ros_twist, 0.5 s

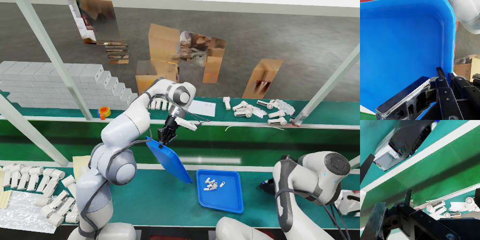R 299 -581 399, 39 -27 -88, 58 82 1, 88. L 388 83 419, -66 40 -64, -30 64 71, 7. Camera -69 10 1149, 66 -2 -75, 1 -100 3

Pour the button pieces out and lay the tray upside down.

right_twist: {linear: {x: 0.000, y: 0.000, z: 0.000}, angular: {x: 0.00, y: 0.00, z: 0.00}}
right_gripper: {position: 0.088}
left_twist: {linear: {x: 0.073, y: 0.096, z: -0.003}, angular: {x: 0.16, y: -0.12, z: -0.43}}
left_gripper: {position: 0.000}
